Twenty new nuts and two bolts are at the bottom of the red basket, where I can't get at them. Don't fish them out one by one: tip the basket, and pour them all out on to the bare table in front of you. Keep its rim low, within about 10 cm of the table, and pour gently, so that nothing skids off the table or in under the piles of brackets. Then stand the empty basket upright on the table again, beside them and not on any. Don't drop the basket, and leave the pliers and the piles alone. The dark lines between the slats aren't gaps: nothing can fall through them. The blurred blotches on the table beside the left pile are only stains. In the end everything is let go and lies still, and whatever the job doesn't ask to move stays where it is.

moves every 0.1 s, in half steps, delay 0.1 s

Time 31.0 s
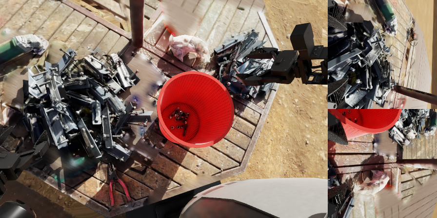C574 R583646325448578534551496586078e657610242 L421668272509559581599501488092e488626173

R450480497494480491500
R447482499494480491495
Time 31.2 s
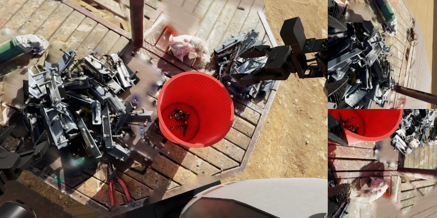C574 R578644325449581528544497590076e657608251 L421668272509559581599501488092e488626173

R436486493492474488495
R448486497495480491500
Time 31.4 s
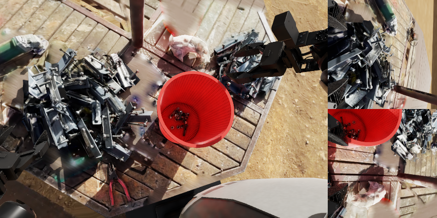C574 R571643324450584520535499593073e655605259 L421668272509559581599501488092e488626173

R448492497494480489495
R437496491490474486500
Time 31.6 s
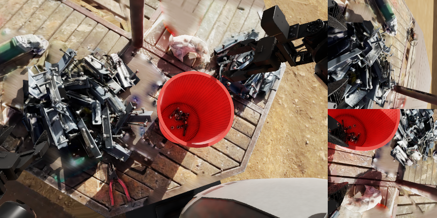C574 R567643323451586515530500596070e652602268 L421668272509559581599501488092e488626173

R451492500495480491500
R457498501495482491495
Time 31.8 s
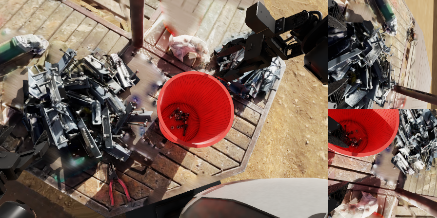C574 R561642323454588510522501598068e648598275 L421668272509559581599501488092e488626173

R454506494492480490500
R454502496494482491500
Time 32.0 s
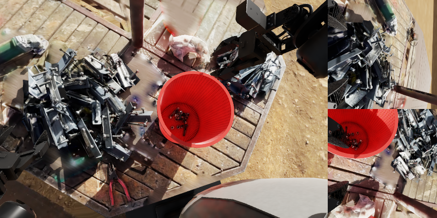C574 R556643322456590503515503599065e645595280 L421668272509559581599501488092e488626173

R474500499497490493500
R480502497497490495500
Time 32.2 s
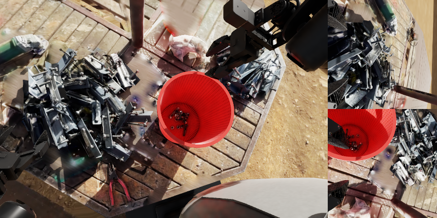C574 R553643322458591501511504599064e642593284 L421668272509559581599501488092e488626173

R480506497495488495500
R480508497497490495500
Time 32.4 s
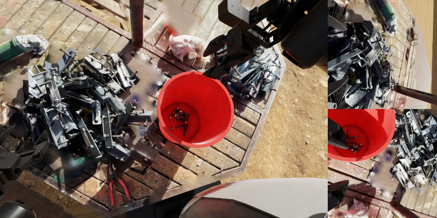C574 R551644321460592497507506600064e640592286 L421668272509559581599501488092e488626173

R484506499499492496500
R484504497497492495500e486480520
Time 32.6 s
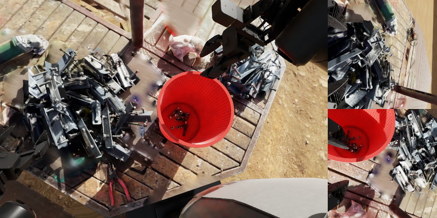C574 R550644321461592495504507600064e638590288 L421668272509559581599501488092e488626173

R486504500497494495500e486478520
R487502502499494496500
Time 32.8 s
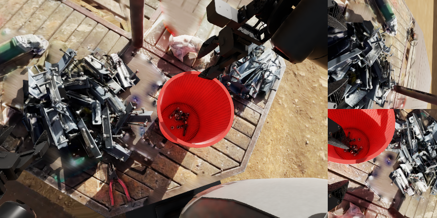C574 R548645321463593493502508600064e637589289 L421668272509559581599501488092e488626173

R488504500498494498500
R492502499
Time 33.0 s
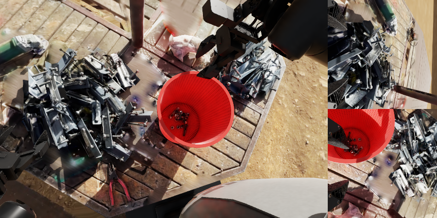C574 R547645321464593492500508600064e635587290 L421668272509559581599501488092e488626173

hold
hold
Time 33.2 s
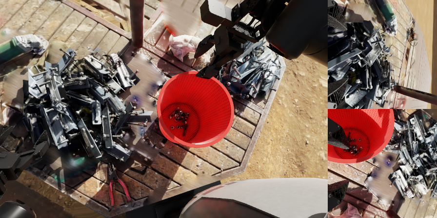C574 R547645321464593492500509600064e635587291 L421668272509559581599501488092e488626173

hold
R498528489500500498492
R495550481500500498492
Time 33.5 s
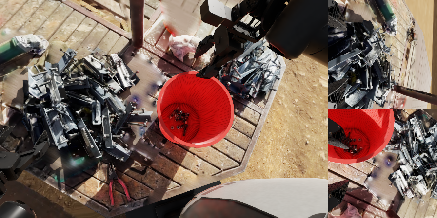C574 R546646321464593493500508600063e635588290 L421668272509559581599501488092e488626173

R498544479498498500494
R500536488498498500481
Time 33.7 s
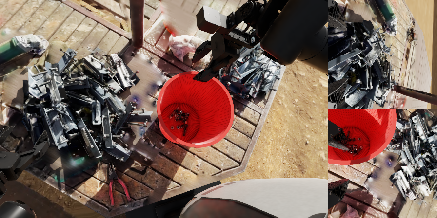C574 R546651318464593491499509600057e635590289 L421668272509559581599501488092e488626173

R500536498500500500483
R503538494498502500488
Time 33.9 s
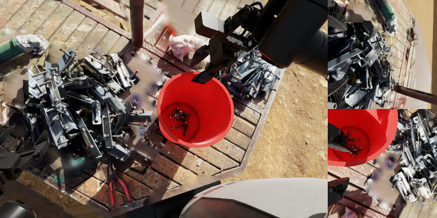C574 R546654318464593492499508600045e635592288 L421668272509559581599501488092e488626173

R501532494498502500495
R500524498
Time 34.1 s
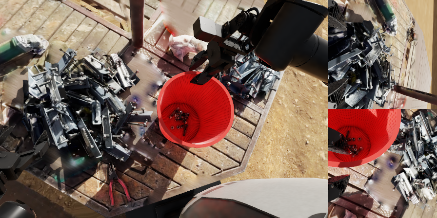C574 R546658317464593491499509600041e635594287 L421668272509559581599501488092e488626173

R500520498
R502518498
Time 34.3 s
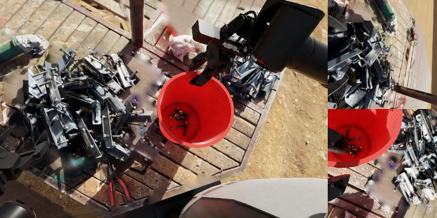C574 R546660317464593491499509600040e635594286 L421668272509559581599501488092e488626173

R502516498
R500516498
